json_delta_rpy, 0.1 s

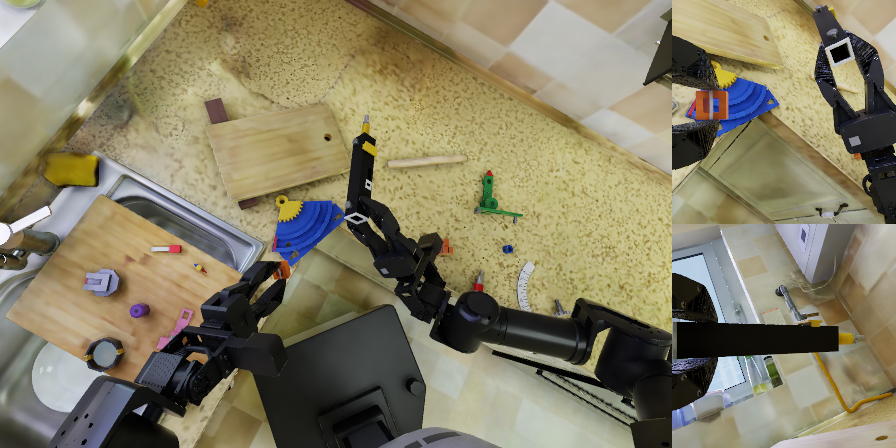R 465 -95 200, 87 36 33, 10 52 -85, 32. L 400 80 139, 34 -68 -65, -87 3 -50, 28. Camera 363 79 799, 13 -20 -97, -36 -92 14

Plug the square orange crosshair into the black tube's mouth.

{"right": {"grip": 0.00}, "left": {"position": {"x": -0.7, "y": -2.9, "z": 0.1}, "rotation": {"roll": -0.6, "pitch": -0.2, "yaw": 0.1}, "grip": 0.00}}
